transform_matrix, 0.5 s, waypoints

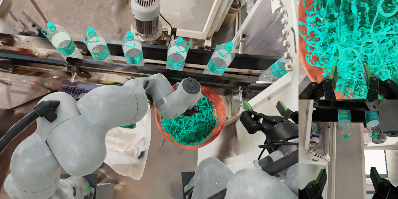R 239 -361 531, 83 -3 -56, 2 100 -2, 88. L 351 -196 67, -1 1 -100, -20 -98 -1, 56. Camera 50 -33 1084, 35 -2 -94, -2 -100 1
right matrix: -0.560 0.020 0.828 0.239 -0.006 1.000 -0.028 -0.361 -0.829 -0.021 -0.559 0.531; gripper: 0.088
left matrix: 0.980 -0.201 -0.005 0.351 -0.201 -0.980 0.007 -0.196 -0.007 -0.006 -1.000 0.067; gripper: 0.056

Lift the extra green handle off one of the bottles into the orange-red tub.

left matrix: 0.980 -0.201 0.001 0.352 -0.201 -0.980 0.004 -0.198 0.000 -0.004 -1.000 0.063; gripper: 0.042
